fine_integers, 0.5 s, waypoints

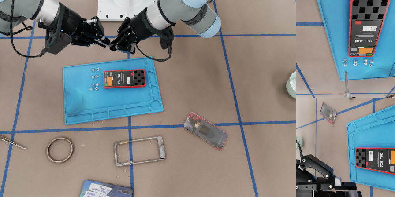R 365 -82 179, 0 71 -71, -1 -71 -71, 15. L 364 -52 157, -1 -70 -71, 100 -1 0, 15. Camera 847 -4 805, -41 7 -91, 6 100 5
36547,-8154,17878,-23557,89,8,1461,36434,-5248,15712,17761,17569,-7309,1453

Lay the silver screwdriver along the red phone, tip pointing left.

36542,-9443,19142,-23636,86,4,2989,36423,-5248,15787,17702,17512,-7373,12
